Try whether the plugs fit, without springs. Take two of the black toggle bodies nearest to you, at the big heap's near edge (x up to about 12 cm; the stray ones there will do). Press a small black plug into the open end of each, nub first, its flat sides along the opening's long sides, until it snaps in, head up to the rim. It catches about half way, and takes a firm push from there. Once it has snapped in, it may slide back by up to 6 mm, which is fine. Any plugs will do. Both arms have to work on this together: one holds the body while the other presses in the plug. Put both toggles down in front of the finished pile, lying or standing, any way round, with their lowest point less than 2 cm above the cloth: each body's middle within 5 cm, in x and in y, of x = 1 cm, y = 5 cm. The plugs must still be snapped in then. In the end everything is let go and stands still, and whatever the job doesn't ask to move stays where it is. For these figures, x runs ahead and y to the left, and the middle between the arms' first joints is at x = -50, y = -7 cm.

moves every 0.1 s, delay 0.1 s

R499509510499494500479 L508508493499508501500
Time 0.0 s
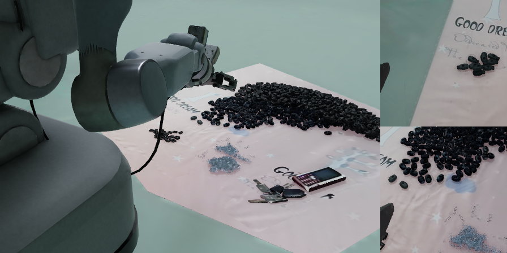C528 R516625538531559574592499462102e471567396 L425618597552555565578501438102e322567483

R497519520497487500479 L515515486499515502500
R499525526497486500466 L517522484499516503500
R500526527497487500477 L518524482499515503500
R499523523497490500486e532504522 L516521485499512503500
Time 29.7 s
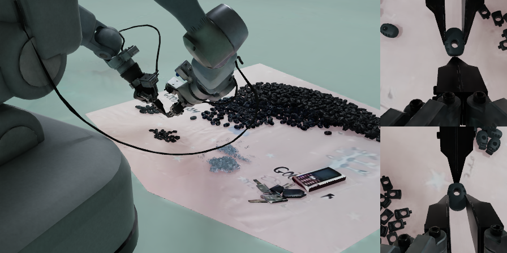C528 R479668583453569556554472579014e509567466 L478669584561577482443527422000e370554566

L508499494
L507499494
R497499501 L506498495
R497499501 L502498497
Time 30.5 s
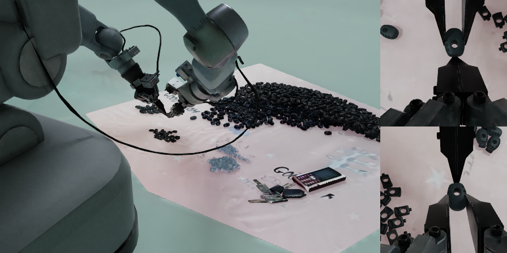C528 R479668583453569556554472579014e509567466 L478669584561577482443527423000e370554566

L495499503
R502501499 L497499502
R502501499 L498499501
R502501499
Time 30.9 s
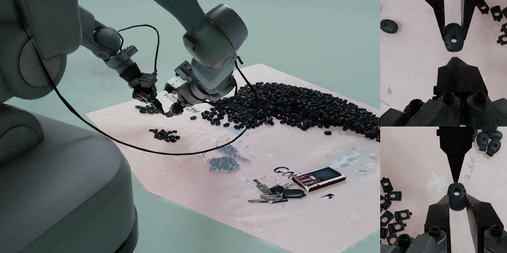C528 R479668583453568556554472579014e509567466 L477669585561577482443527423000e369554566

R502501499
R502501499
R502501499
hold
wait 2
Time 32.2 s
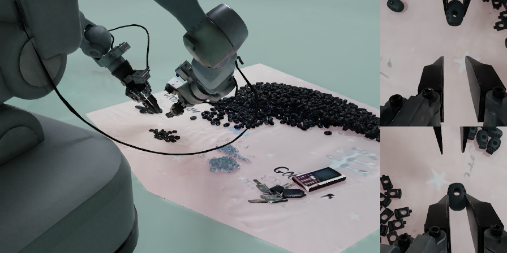C528 R479668583454569556556473579014e508567466 L469667588563576485453523415020e360553566

R473496511497510505490 L472489500494490498500
R466496515497510505490 L469490499494490498500
R464497516496511506490 L467490499494489498500
R461497516497510506490 L467492499494489499500
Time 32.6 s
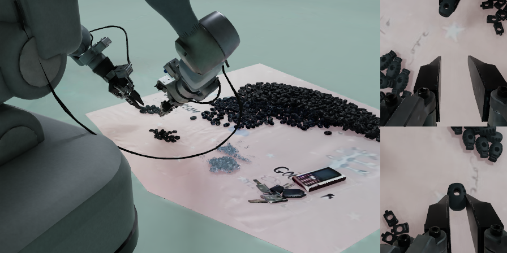C528 R471669587460571558569481570014e504570465 L456663590567574489468515406022e344550564

R464501515497510505490 L468492497494489499500
R468504514496509505490 L472492496495490499500
R471505512497508505490 L474494496496492499500
R480504510498507504490 L481495496496494499500e479497490
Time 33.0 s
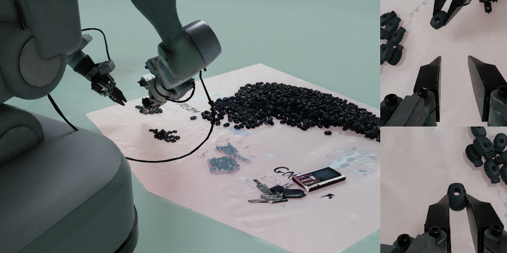C528 R458670592463571560579490561014e495574467 L443660589569572494483509402022e331546561

R486508505497507503490 L484496497496494499500e483498490
R490509504497507503490 L487496498496493499500
R492509503498506503490e495500507 L489497498497494500500
R494508502498505503490e498499506 L492498498498495500500
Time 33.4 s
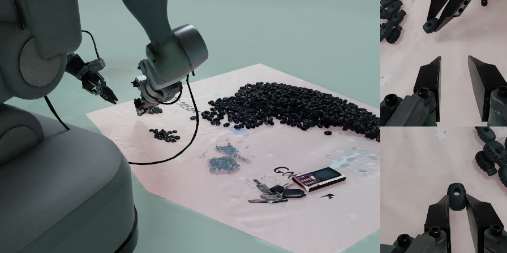C528 R453673594466572561585496553014e489576469 L436658589570571497492503400022e325544558

R495507502498503501490 L493498498498496499500
R494504504499504502490 L492499498498496499500
R494502504499503502490 L494499500498497500500
R496504501 L498499499
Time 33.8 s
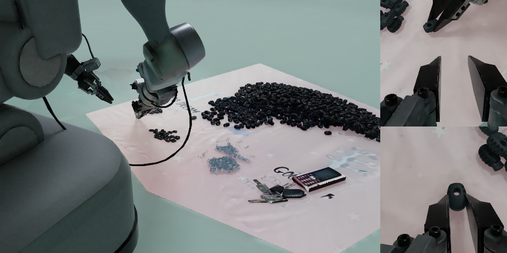C528 R452676595468573561588499548014e488576471 L433658588571571499498500400022e322543556

R498505501
R498502502501500500514e504497505
R498500502501500500511e505497504
R499500500500499499509
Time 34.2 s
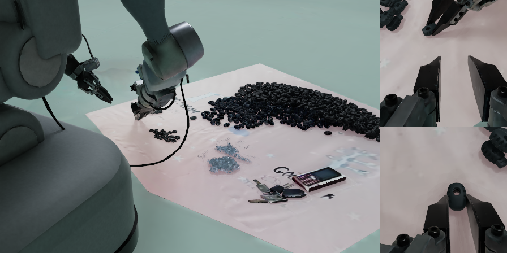C528 R451677595468573561589500546019e487576472 L433657588571571499499500400022e321543556

hold
hold
hold
hold
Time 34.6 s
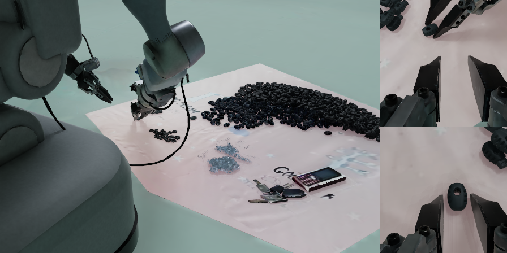C528 R451677595468573561588500547024e488575472 L433657588571571499499500400022e321543556

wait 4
R504491498
R508482497
R518478495501508501500
R524478494502515501500
R528484490501518501500
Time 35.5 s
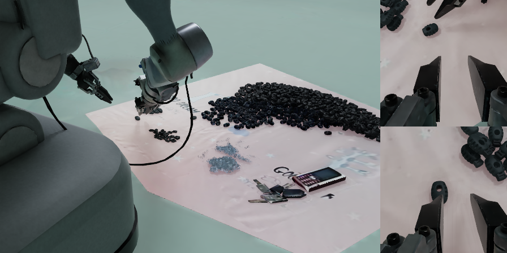C528 R458671593473573563592499540024e492576467 L433657588571571499499500400022e321543556

R529486491501519501500
R532488492501519501500e499503477
R533491491501519501500e499502480
R535494491501518500500 L508502494501504501491
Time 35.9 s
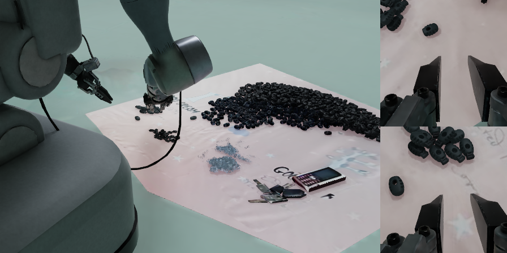C528 R471667590491573568599499514024e491578456 L433657588571571499499500400022e322543556

R532496490501518501500 L516503488501509502491
R534497490501519501500 L526503483501511502494
R533498491501519501500 L527505485501511502500
R532498492501519501500e491503496 L526508483501511502500
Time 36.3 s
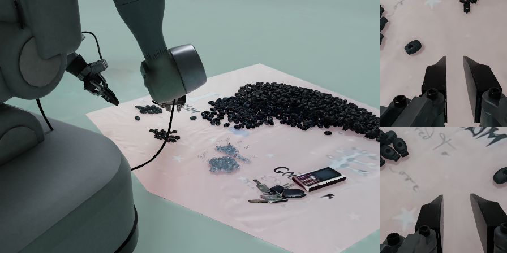C528 R486666586509572568599498488024e488579450 L441658582569572491486501401014e327545558

R534499492501519501500e494502499 L526508484501511503500
R534499492501519500500 L525510484501511503500
R534501492500519501500 L527509485501511503500
R532503491500519501500 L525512485501510503500
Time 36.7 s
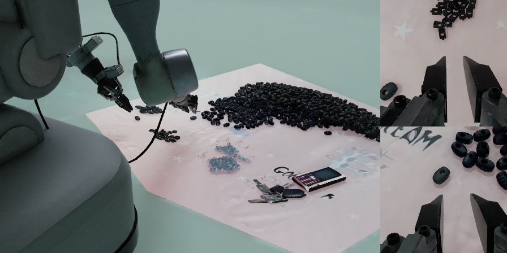C528 R500665582527572564593499462024e484581449 L452661574564574481470501405014e337550561

R534503491501518500500e496501508 L524511487501510503500e530513501
R520504494501512501500e503499506 L513509493501506502500
R517503496500509500500 L511508497501504501500
R518502497500509500500 L508512497501505502500
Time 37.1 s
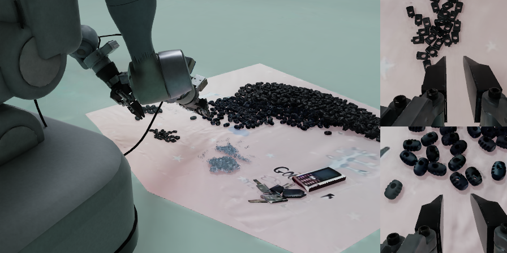C528 R511667579540572557582499443024e481581451 L461664568559576474459501409014e347554562

R516503497501509500500 L512510494500505502500
R514502498501508500500 L509509497501504502500
R509502499500506501500e509497506 L504507500501503501500
R508501500501506501500e510497508 L502507500501503501500
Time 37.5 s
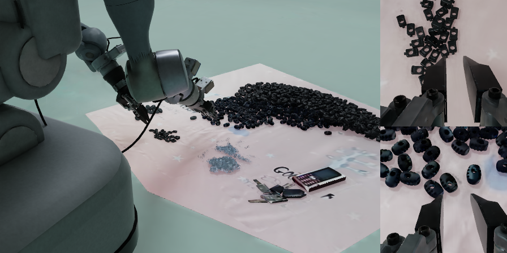C528 R517668578546572552576499434024e480581454 L465666565556577470453500412014e354556563

R509500501501505499500 L501508501501503502500
R506504499500506500500 L503508500500504502500
R504504500500507500500 L503508500500504501500
R506502500501508500500e503498512 L502508502501503501500
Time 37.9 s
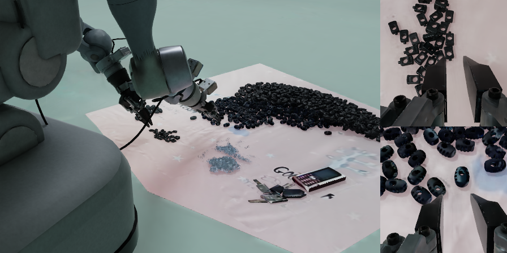C528 R520669577550572549570499429024e482581456 L467668564554578467448500414014e358556563

R505502500501506500500e508497510 L500508502501503502500
R504500501 L500504502
L499502503
L497503503
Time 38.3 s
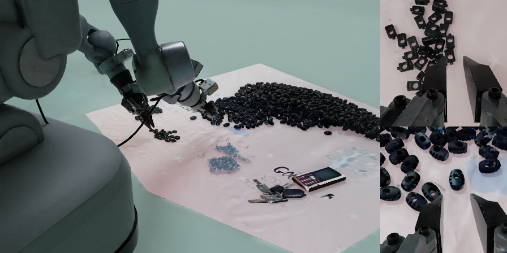C528 R521670577553571546566500425024e483580459 L468670563552578466445500416014e361557563

L497503503
L497503503
L497503503
L499501502
hold
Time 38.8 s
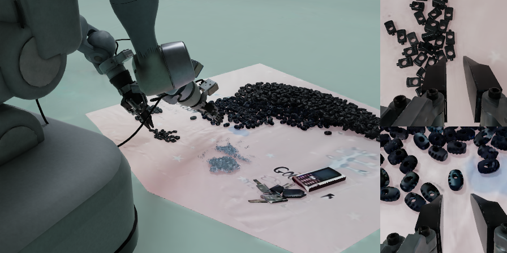C528 R521670577553571546565500424024e483580460 L467670564552579466445500416014e362557563

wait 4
R505503504 L508507495
R509506507 L514513490
R508506508 L516515487
R504505506 L509513491
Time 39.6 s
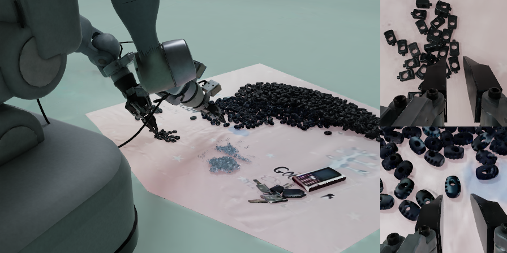C528 R524671578554571546565499424024e484579462 L472673562552579466445500416014e365558562

R505505506e510495512 L502510497
R505505508500501501500e512494514 L500507500
R508503508 L499507500
R507504505 L500506499
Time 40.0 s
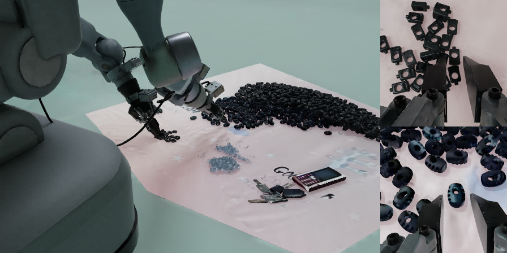C528 R527673581554571545564500423024e486578466 L473676560552579466445500416014e369560560

R501506504 L499505498
R498507503 L498506498
R497507503e505496507 L498506498
R497506502e506496507 L497506498
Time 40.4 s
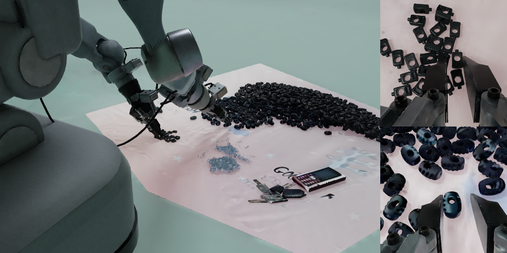C528 R528676581554572545564500423024e487577469 L474677560552578466445500416013e370560560

R500503502 L495506499
R501502500499499500476 L495506499500500501487
R499501501500499500476 L495506499500500501487
R499500502500499500485 L495506499500500501493
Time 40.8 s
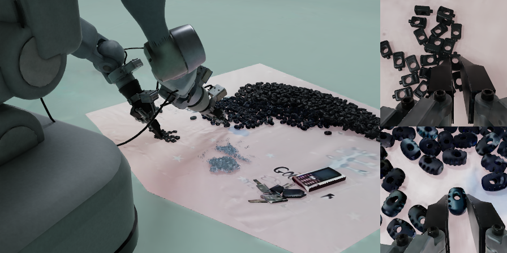C528 R528677582554572545564500424015e488576470 L475677560553578466445501417004e371561560

R499500501500500500487 L494505499
R499500501500500500487 L494505499
R498500501500500500487 L495505499
R498500501 L495505499
L495505499
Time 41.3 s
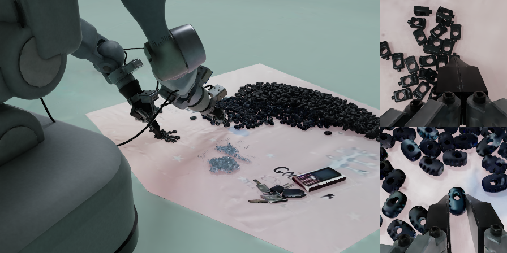C528 R528677582553572545565500424014e488576471 L475677560553578466445501417000e371561560

L495505499
L495505499
L495505499
L495505499
L495505499
L495505499
L495505499
L495505499
L495505499
L495505499
L495505499
L494499499
L495493499
L493492501500500501514
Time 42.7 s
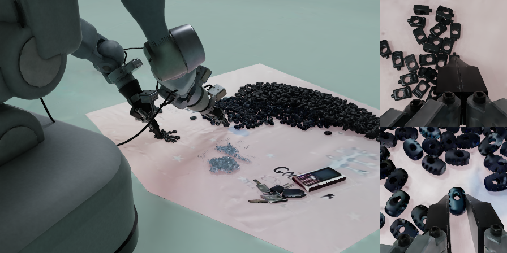C528 R528677582553572545565500424014e488576471 L474677560552579466445500416000e370560560

L497491500500501500513
L499491500500501499511
L499491501
L498492501
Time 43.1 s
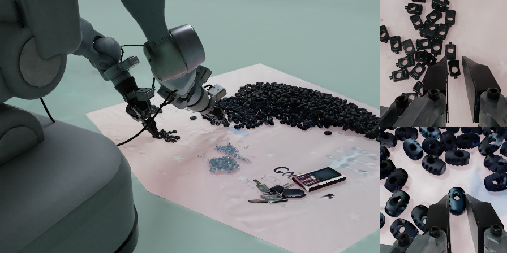C528 R528677582553572545565500424014e488576471 L470675562551580467445500416013e367559561

L499491502
L502492500
L504494499
L505495498
